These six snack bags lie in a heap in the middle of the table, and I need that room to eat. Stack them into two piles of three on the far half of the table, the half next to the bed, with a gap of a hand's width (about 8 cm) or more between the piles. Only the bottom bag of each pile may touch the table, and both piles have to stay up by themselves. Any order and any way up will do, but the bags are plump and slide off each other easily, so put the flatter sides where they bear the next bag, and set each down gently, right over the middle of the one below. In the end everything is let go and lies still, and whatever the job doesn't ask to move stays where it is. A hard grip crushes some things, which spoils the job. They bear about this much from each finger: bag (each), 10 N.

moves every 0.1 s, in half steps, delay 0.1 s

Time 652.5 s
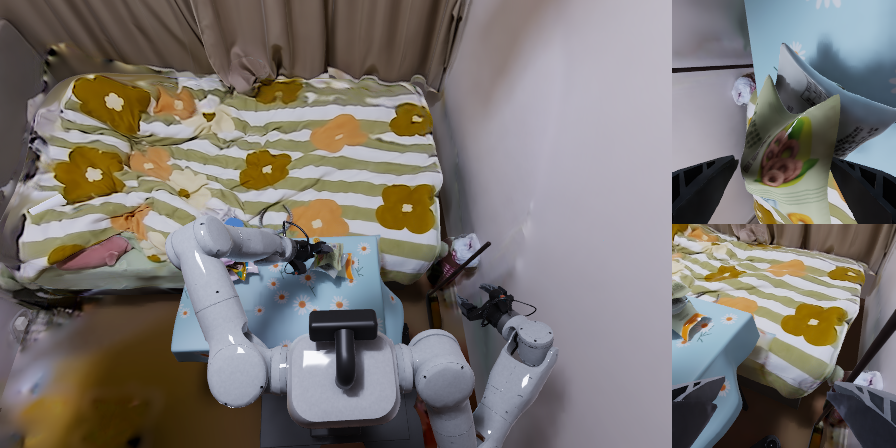C562 R605787345467558574592502539079e580763237 L495811387566571525426567504065e427695341

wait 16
L500500502500500500506
L500500500500500500506
hold
hold
hold
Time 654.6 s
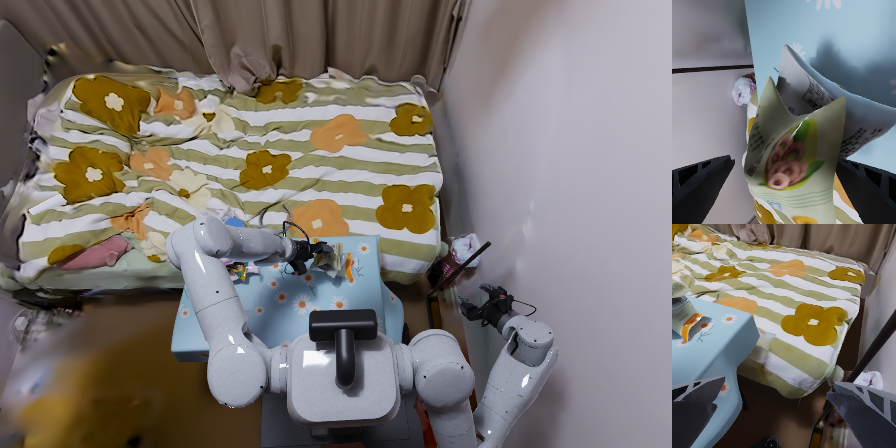C562 R605787345467558574592502539079e580763237 L495811387566571525426567504071e427695341

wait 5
L500500500500500500495
L500500500500500500495
L500500500500500500495
hold
hold
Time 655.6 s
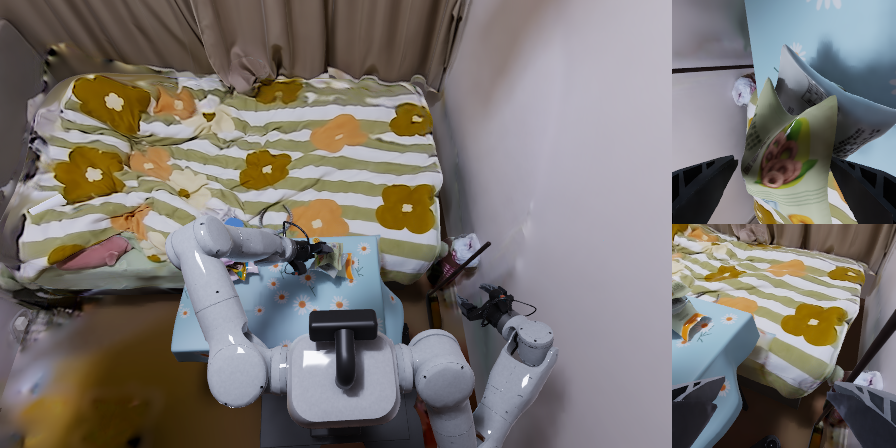C562 R605787345467558574592502539079e580763237 L495811387566571525426567504065e427696341

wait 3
L500502502500500500495
L497504503500500500495
L497504503500500500493
L500504502500500500493
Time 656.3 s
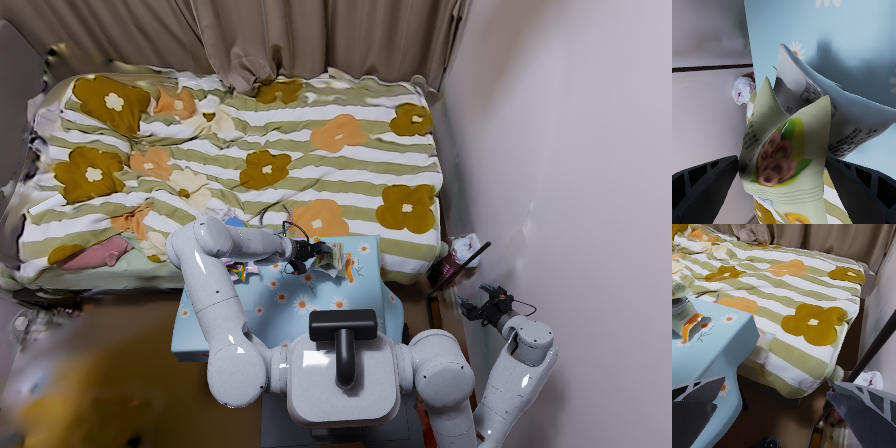C562 R605787345467558574592502539079e580763237 L495812387566571525426567504059e427696341

L500502500500502500493
L500502498500502500493
L500502498500500500493
L500502498500500500493
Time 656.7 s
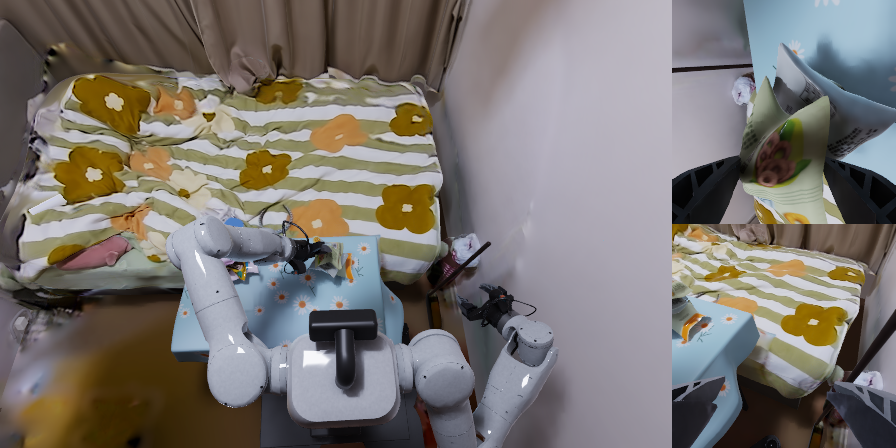C562 R605787345467558574592502539079e580763237 L495812388566571525426567504053e427696341

L500502498500500500493
L500502498500500500495
L500500500500500500495
L500500500498500500507
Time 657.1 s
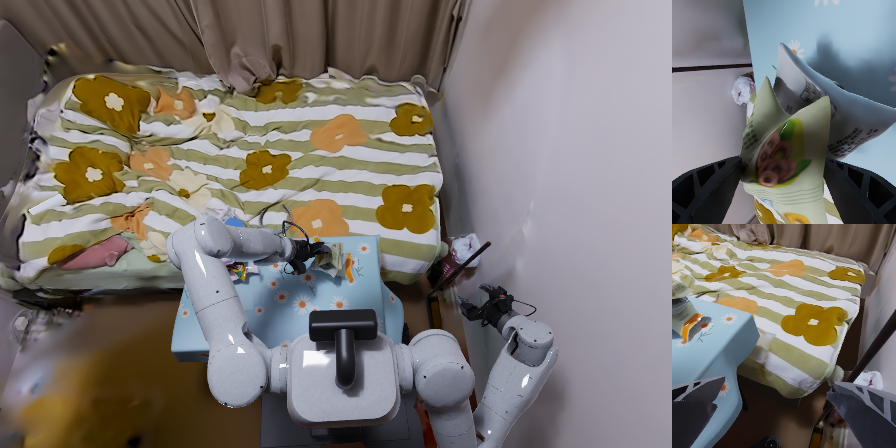C562 R605787345467558574592502539079e580763237 L495812388566571525426567504052e427696341

hold
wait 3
L502494500
L504488499500502498500
L506490499500506498500
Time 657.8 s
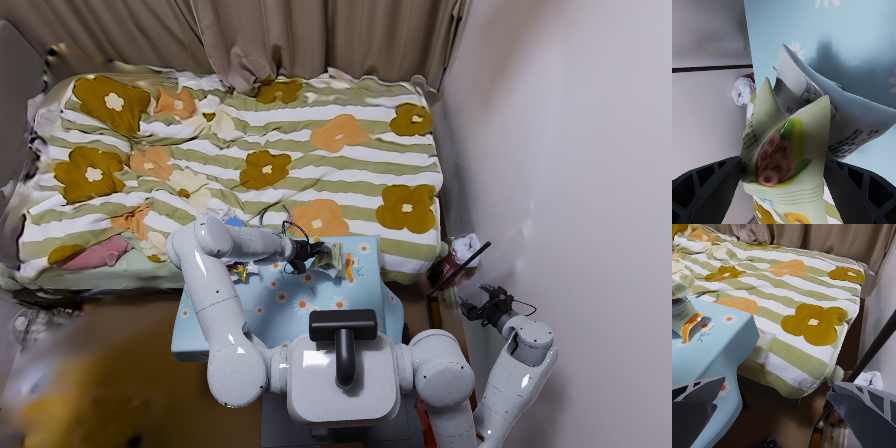C562 R605787345467558574592502539079e580763237 L495811387566571524427568504052e427696341

L509494498501506496500
L508496502501506496500
L506498499
L506498501503504497500
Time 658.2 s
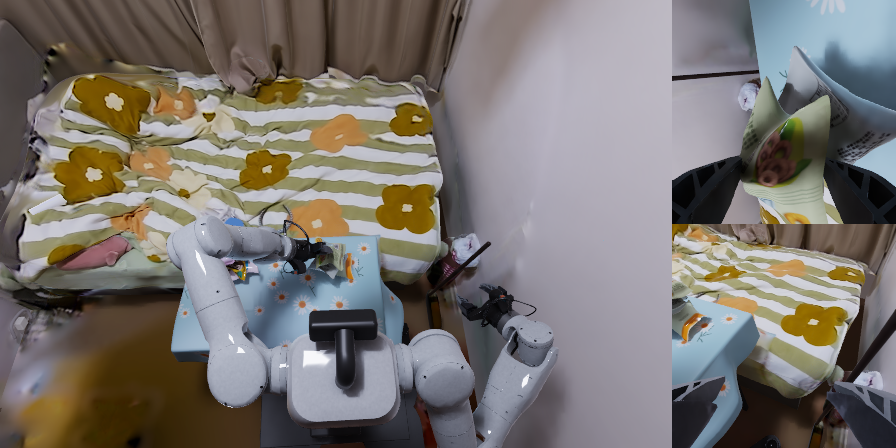C562 R605787345467558574592502539079e580763237 L497811387569569521428569506052e427696341

L508500500
L506502499501504496500
L506500501
hold
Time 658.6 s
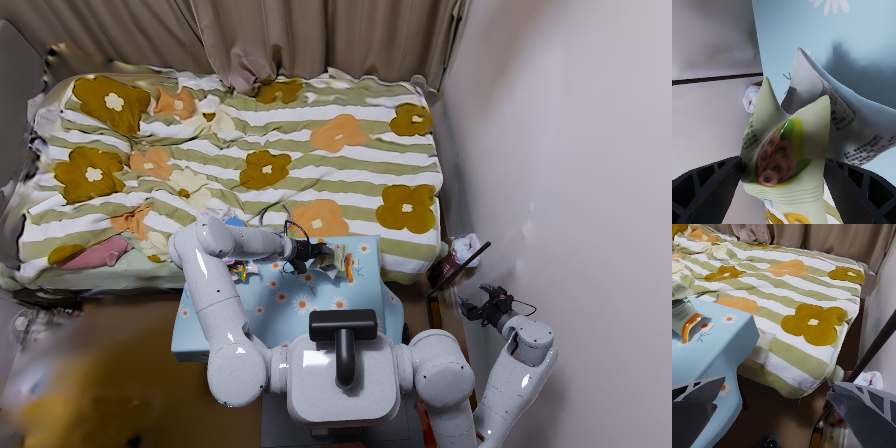C562 R605787345467558574592502539079e580763237 L498811386571568520430571509052e427698342

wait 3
L502502500
L502506500
L500508500
L500508502
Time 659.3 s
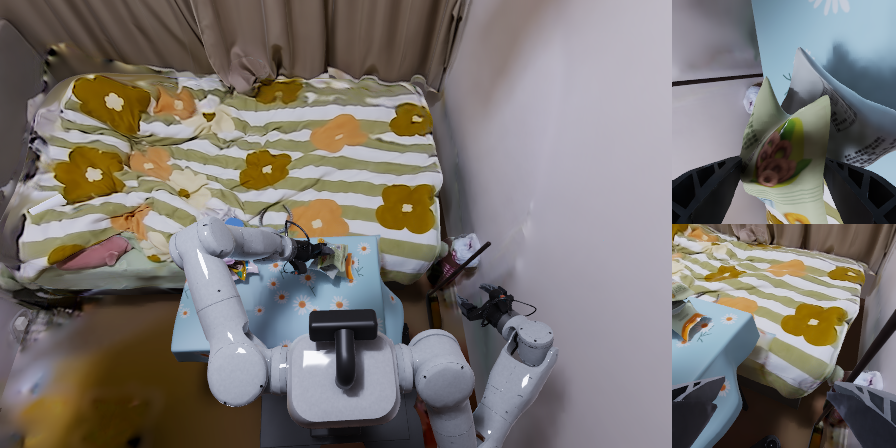C562 R605787345467558574592502539079e580763237 L498812386571567520430571509052e428698342

L500504502
hold
hold
hold
L500500500500500500514
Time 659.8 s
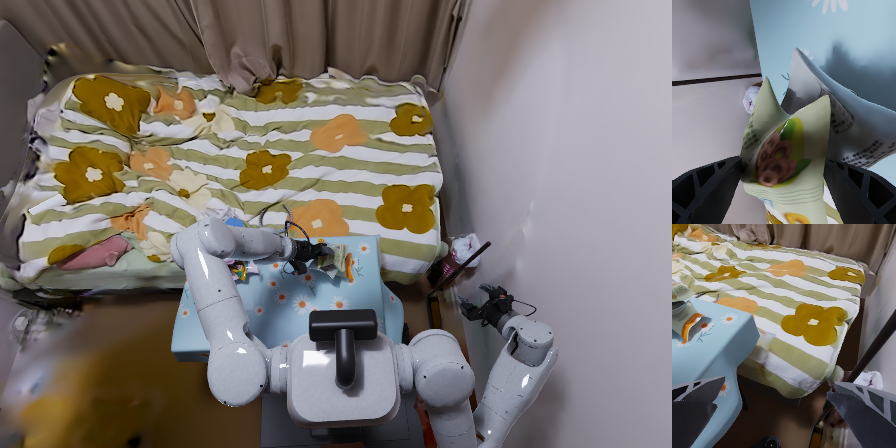C562 R605787345467558574592502539079e580763237 L498812386571567520430571509052e428699342

L500500500500500500511
L500500500500500500506
hold
hold
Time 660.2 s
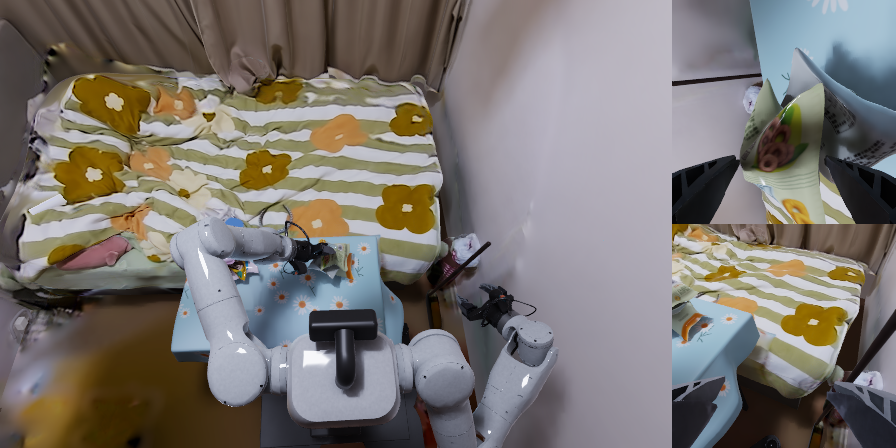C562 R605787345467558574592502539079e580763237 L498812386571567520430571509064e428699342

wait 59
L502500498
L502498498
hold
hold
hold
hold
hold
hold
hold
hold
hold
hold
hold
hold
hold
hold
hold
hold
hold
hold
hold
hold
hold
hold
hold
hold
hold
hold
hold
hold
hold
hold
hold
hold
hold
hold
hold
hold
hold
hold
hold
hold
hold
hold
hold
hold
hold
hold
hold
hold
hold
L492492498
L484484497
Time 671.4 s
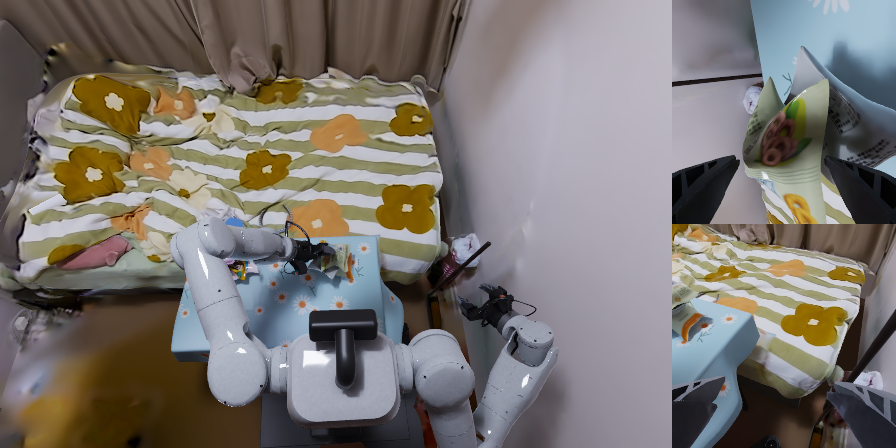C562 R605787345467558574592502539079e580763237 L498812386571567520430571509064e427698342

L477480495
L479484493
L481482494500500500515
L481478494500500500515
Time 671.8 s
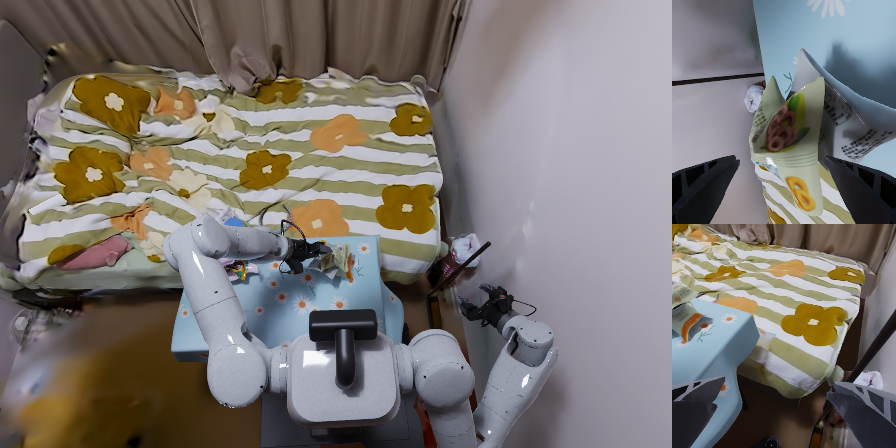C562 R605787345467558574592502539079e580763237 L495808385571567520430571509069e425695340

L480474496500500500509
L480476496
L481476494
L485474495
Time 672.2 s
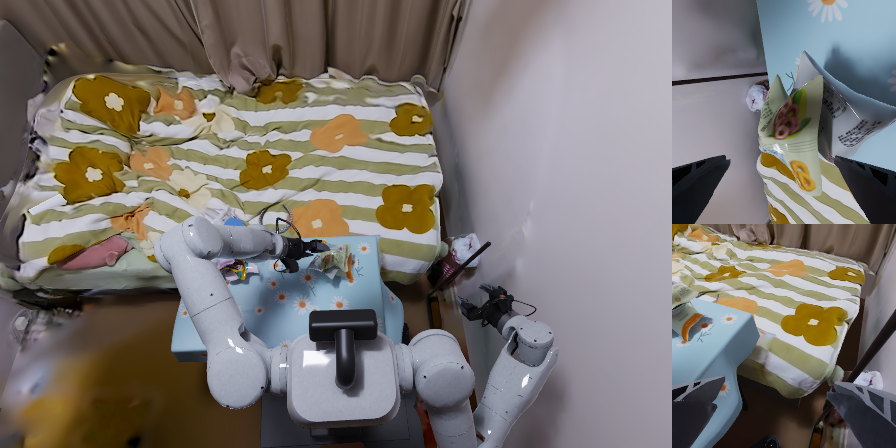C562 R605787345467558574592502539079e580763237 L491803384571567520430571509078e422690337

L487472495
L486472497
L486474497
L488472497
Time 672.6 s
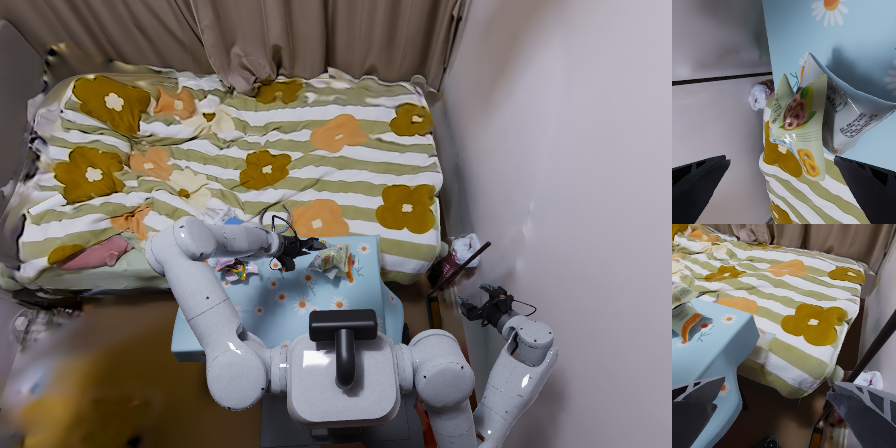C562 R605787345467558574592502539079e580763237 L489797384571567520430571509078e420686335

L489478495
L492490498
L496500499
hold
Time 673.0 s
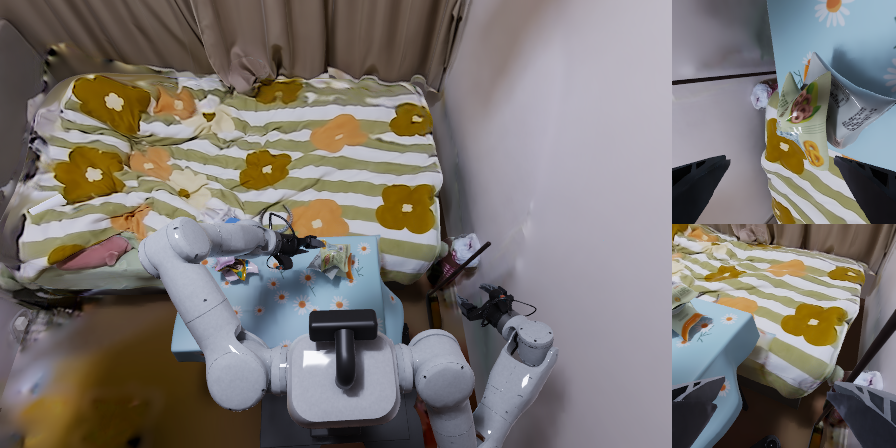C562 R605787345467558574592502539079e580763237 L488794384571567520430571509078e419684333

hold
hold
hold
hold
